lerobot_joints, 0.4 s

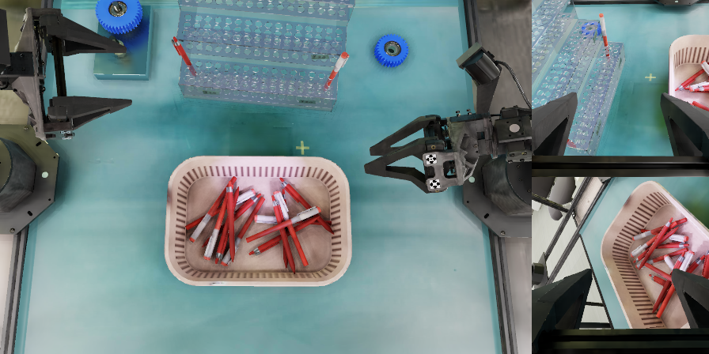R joints 2 -43 58 6 10 52, -16 -152 245, -4 91 -42, 55 -33 -77, 64. L joints 26 -51 57 -47 20 57, 83 183 278, 18 -92 -35, -98 -15 -11, 64. Camera -161 6 793, 21 -2 -98, 0 -100 2
{"right_j1.pos": 2.2, "right_j2.pos": -42.8, "right_j3.pos": 57.6, "right_j4.pos": 5.6, "right_j5.pos": 10.0, "right_j6.pos": 52.1, "right_grip.pos": 100, "left_j1.pos": 26.4, "left_j2.pos": -50.9, "left_j3.pos": 56.8, "left_j4.pos": -46.5, "left_j5.pos": 19.9, "left_j6.pos": 56.7, "left_grip.pos": 100}

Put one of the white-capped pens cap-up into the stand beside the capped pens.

{"right_j1.pos": 4.9, "right_j2.pos": -26.8, "right_j3.pos": 43.3, "right_j4.pos": 0.8, "right_j5.pos": 30.1, "right_j6.pos": 100.8, "right_grip.pos": 100, "left_j1.pos": 53.6, "left_j2.pos": -39.3, "left_j3.pos": 53.2, "left_j4.pos": -78.2, "left_j5.pos": 44.1, "left_j6.pos": 93.6, "left_grip.pos": 100}
